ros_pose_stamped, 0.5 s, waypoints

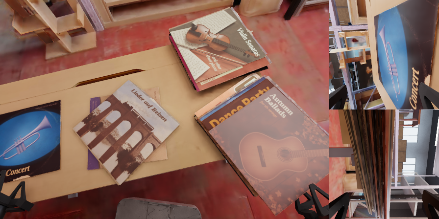R 321 -513 53, 89 46 0, 0 0 100, 90. L 243 444 89, 92 18 -36, -35 -6 -93, 89. Camera 280 -152 725, 37 14 -92, 11 -99 -10
right_pose: {position: {x: 0.3212, y: -0.5132, z: 0.0527}, orientation: {x: 0.367, y: 0.606, z: 0.604, w: 0.366}}
right_gripper: {position: 0.0900}
left_pose: {position: {x: 0.2426, y: 0.4444, z: 0.0886}, orientation: {x: -0.633, y: 0.527, z: -0.359, w: 0.439}}
left_gripper: {position: 0.0892}

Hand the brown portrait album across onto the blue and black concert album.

right_pose: {position: {x: 0.3226, y: -0.5127, z: 0.0535}, orientation: {x: 0.367, y: 0.606, z: 0.604, w: 0.366}}
right_gripper: {position: 0.0000}
left_gripper: {position: 0.0896}
